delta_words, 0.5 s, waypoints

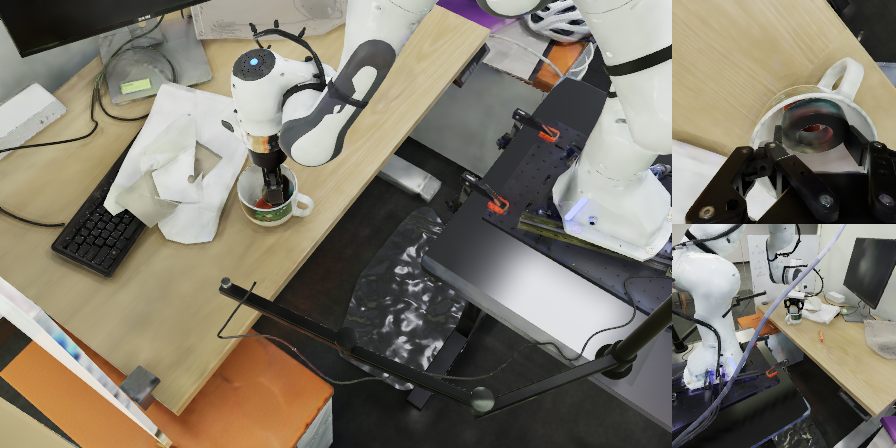R -122 1106 732, 2 100 -2, 16 -2 -99, 64. Camera 1183, 0 86 51, 100 0 0

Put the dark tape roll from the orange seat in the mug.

R left 13 down 10 tipaway 1 tipleft 1 close 40
